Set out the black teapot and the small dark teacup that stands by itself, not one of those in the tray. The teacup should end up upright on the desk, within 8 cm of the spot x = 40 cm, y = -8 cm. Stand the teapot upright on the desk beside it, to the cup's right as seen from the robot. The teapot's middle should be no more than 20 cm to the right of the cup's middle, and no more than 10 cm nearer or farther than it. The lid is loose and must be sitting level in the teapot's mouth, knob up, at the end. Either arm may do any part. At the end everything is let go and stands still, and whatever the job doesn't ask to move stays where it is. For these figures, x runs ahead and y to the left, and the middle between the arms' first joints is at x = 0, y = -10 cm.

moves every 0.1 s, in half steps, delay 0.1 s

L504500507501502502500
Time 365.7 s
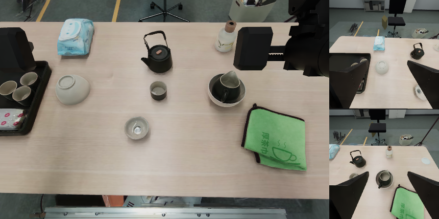C563 R552564318498564577600501502086 L426561317499561579600499502087

L514500527499510505500
L529502552500522512500
L545506578500534516500
L562514598501542521500
L576524611501548525500
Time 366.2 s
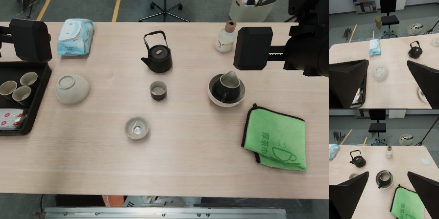C563 R552564318498564577600501502086 L435564331510562578598509481086

L592538617505554527500
L603554620508558528500
L612566617509558527500
L616580607509558527500
L615586594513556525500
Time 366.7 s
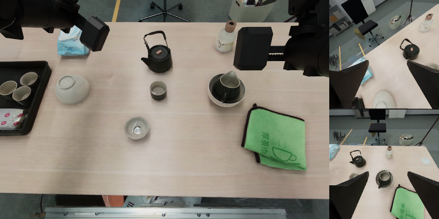C563 R552564318498564577600501502086 L461579360533562571573531439086

L609592577514552524500
L599588559514544520500
L584576543511538514500
L563560530509528511500
L538536517507516508500
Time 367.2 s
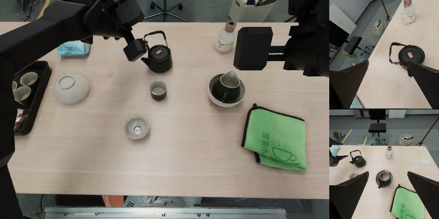C563 R552564318498564577600501502086 L483599373548562562542546422086

L516514507502506503500
L505500501
hold
hold
hold
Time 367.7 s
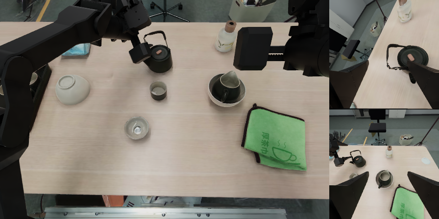C563 R552564318498564577600501502086 L486602374549562561537548421086

L507506508500502500460
L515510514501502502460
L519514516501502502471
L519514519501500502492
L519514519501500502509
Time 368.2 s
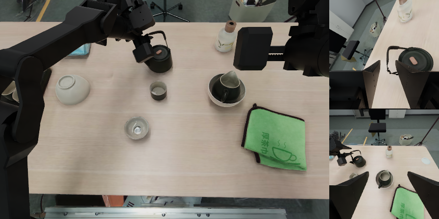C563 R552564318498564577600501502086 L490605377550562560536549420046

L517512520
L518514517501502502500
L515514517501502502487
L512514516500500500487
L508508509500500500467
